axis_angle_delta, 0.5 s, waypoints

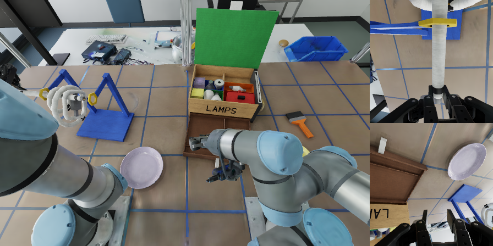R 268 -32 248, 49 46 -74, -39 87 29, 38. L 455 666 295, 36 12 -93, -93 13 -34, 19. Camera 1 -5 750, 55 3 -83, 1 -100 -2

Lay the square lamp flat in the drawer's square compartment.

right position: 0.0 0.0 0.0; gripper: 3.8
left position: 0.1 1.1 0.2; rotation: 1.00 -0.02 -0.06 0.2; gripper: 0.0
